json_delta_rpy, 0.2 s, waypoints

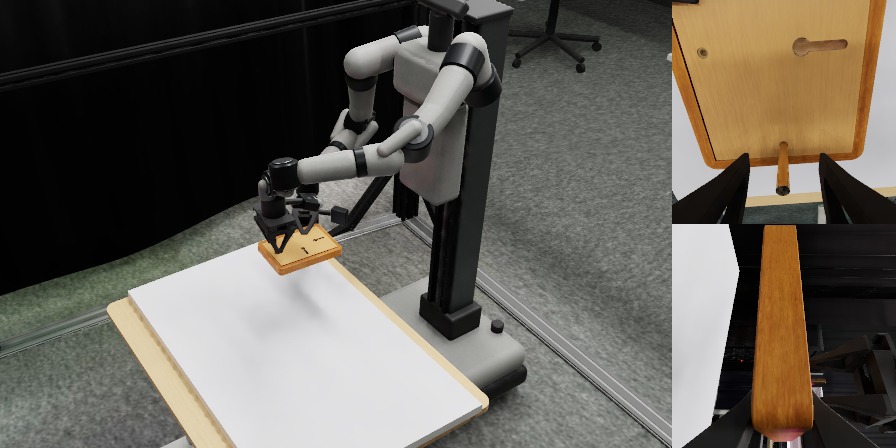R 401 18 170, 57 82 0, -1 1 100, 20. L 506 56 209, 0 -1 -100, 13 99 -1, 45. Camera 1241 1370 1292, -47 -68 -56, -82 57 0

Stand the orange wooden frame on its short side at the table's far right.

{"right": {"position": {"x": 0.1, "y": 0.1, "z": 0.1}, "grip": 0.00}, "left": {"position": {"x": 0.0, "y": 0.6, "z": 5.7}, "rotation": {"roll": 0.1, "pitch": 0.0, "yaw": 0.1}}}
